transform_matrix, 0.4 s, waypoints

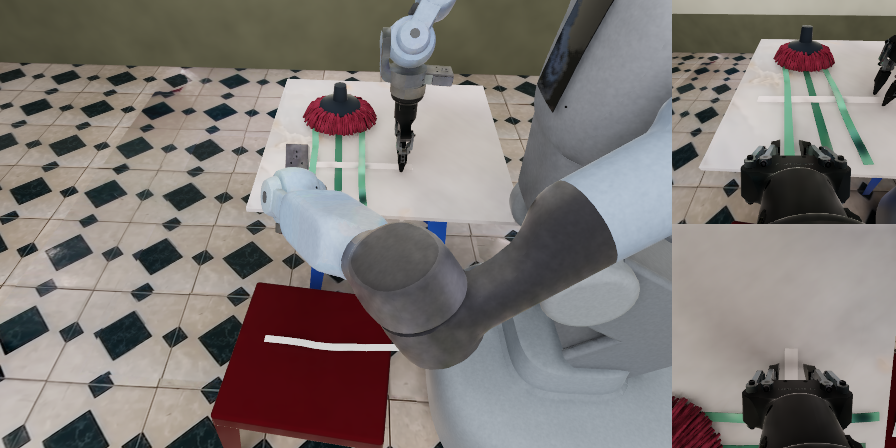R 265 -325 14, -2 0 -100, -2 100 0, 40. L 473 -196 15, 2 -76 -64, -100 -2 0, 31. Camera 367 585 692, 4 -71 -70, -100 -6 0
right matrix: -0.999 -0.024 -0.021 0.265 -0.024 1.000 0.003 -0.325 0.021 0.003 -1.000 0.014; gripper: 0.040
left matrix: 0.011 -1.000 0.015 0.473 -0.644 -0.018 -0.764 -0.196 0.765 -0.002 -0.645 0.015; gripper: 0.031

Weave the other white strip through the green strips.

right matrix: -0.999 -0.022 -0.023 0.264 -0.022 1.000 0.003 -0.315 0.023 0.003 -1.000 0.045
left matrix: 0.015 -1.000 0.021 0.470 -0.639 -0.026 -0.768 -0.196 0.769 -0.002 -0.640 0.028; gripper: 0.032
